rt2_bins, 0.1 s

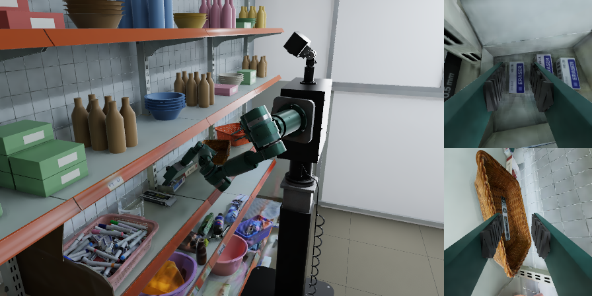R 430 -459 135, 71 60 -37, 50 -6 86, 36. L 606 77 26, 63 -3 -78, -8 -100 -2, 30. Camera -225 1396 779, 35 -87 -34, -93 -37 0

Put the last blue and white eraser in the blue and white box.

0 128 128 128 128 128 128 143 128 128 133 128 124 128 164
